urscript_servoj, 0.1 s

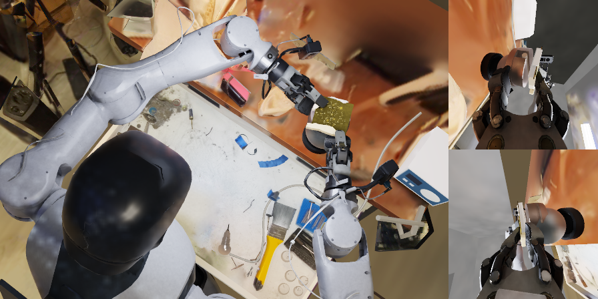R joints 38 -7 -34 -123 90 4 -9, 511 -224 436, 86 49 -16, -14 -9 -99, 10. L joints 3 -87 -26 -38 -50 10 -62, 555 -142 414, -1 -96 -27, -1 -27 96, 47. Camera 37 -237 1659, 23 16 -96, 58 -81 0
servoj([0.6647, -0.1222, -0.5922, -2.1449, 1.5765, 0.0662, -0.1561]) # right
rq_move(235) # right
servoj([0.0507, -1.5242, -0.4462, -0.6567, -0.8803, 0.1737, -1.0798]) # left
rq_move(155) # left

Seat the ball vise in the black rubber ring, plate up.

servoj([0.6507, -0.1365, -0.5995, -2.1434, 1.5714, 0.0269, -0.1572]) # right
rq_move(255) # right
servoj([0.0498, -1.5283, -0.4480, -0.6569, -0.8811, 0.1620, -1.0819]) # left
rq_move(254) # left
